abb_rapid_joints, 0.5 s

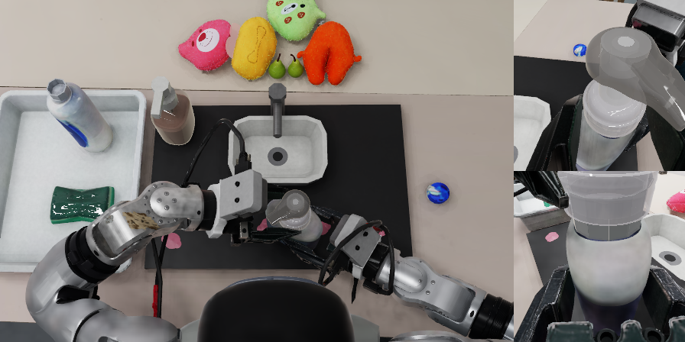R joints 1 -72 43 -43 39 -4 1, 190 -18 87, 45 86 -23, 89 -46 -1, 45. L joints -33 50 -19 -45 -60 53 -31, 191 -9 148, 7 -92 -38, -100 -9 3, 42. Camera 3 3 849, 33 4 -94, 2 -100 -4
T_ROB_R: MoveAbsJ [1.1,-72.0,42.8,-43.2,39.1,-4.2,1.3], vmax, fine, tool0;
T_ROB_R: g_MoveTo 44.9;
T_ROB_L: MoveAbsJ [-32.9,50.2,-19.0,-44.5,-60.0,52.7,-30.8], vmax, fine, tool0;
T_ROB_L: g_MoveTo 41.5;

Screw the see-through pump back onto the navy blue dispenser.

T_ROB_R: MoveAbsJ [-0.4,-72.8,42.4,-40.9,40.5,-5.7,6.5], vmax, fine, tool0;
T_ROB_R: g_MoveTo 28.0;
T_ROB_L: MoveAbsJ [-31.2,50.2,-23.0,-41.7,-52.5,47.0,-36.8], vmax, fine, tool0;
T_ROB_L: g_MoveTo 25.6;
